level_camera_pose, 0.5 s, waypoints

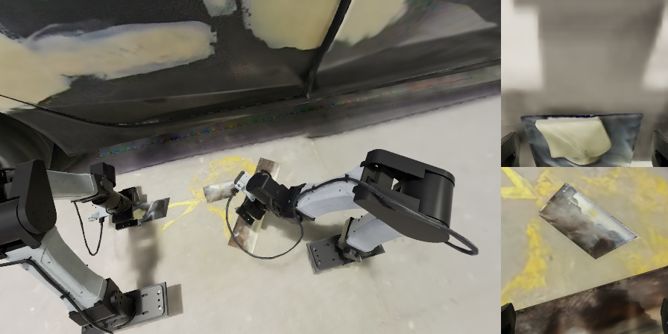R -13 713 251, -53 77 36, 55 -1 84, 98. L -405 807 229, 9 100 2, -24 0 97, 88. Camera 822, 0 89 45, 100 0 0
R497678313447577536555499584098 L399702307509600502476500597088

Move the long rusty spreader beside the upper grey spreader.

R499682314450585519514487598098 L399687306510599502477501597098
